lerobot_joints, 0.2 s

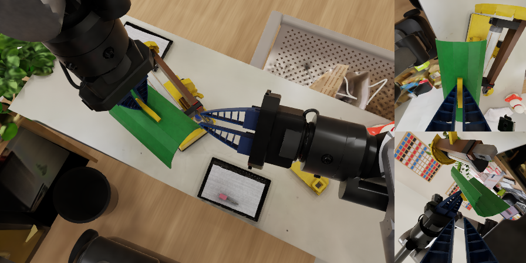R joints -52 -76 40 -84 17 -73 141, 379 -118 306, -5 99 -15, -76 -13 -64, 14. L joints -110 46 -64 -81 112 95 -45, 377 5 277, -2 -16 -99, 93 -36 4, 8. Camera 228 -157 758, 27 10 -96, 35 -94 0
{"right_j1.pos": -51.9, "right_j2.pos": -76.1, "right_j3.pos": 40.3, "right_j4.pos": -84.1, "right_j5.pos": 16.7, "right_j6.pos": -72.9, "right_j7.pos": 141.1, "right_grip.pos": 14, "left_j1.pos": -110.0, "left_j2.pos": 46.0, "left_j3.pos": -63.8, "left_j4.pos": -81.3, "left_j5.pos": 111.9, "left_j6.pos": 94.7, "left_j7.pos": -44.7, "left_grip.pos": 8}

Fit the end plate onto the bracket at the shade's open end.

{"right_j1.pos": -51.9, "right_j2.pos": -76.1, "right_j3.pos": 40.3, "right_j4.pos": -84.1, "right_j5.pos": 16.7, "right_j6.pos": -72.9, "right_j7.pos": 141.1, "right_grip.pos": 15, "left_j1.pos": -114.7, "left_j2.pos": 33.4, "left_j3.pos": -68.1, "left_j4.pos": -59.4, "left_j5.pos": 105.8, "left_j6.pos": 100.0, "left_j7.pos": -27.2, "left_grip.pos": 0}
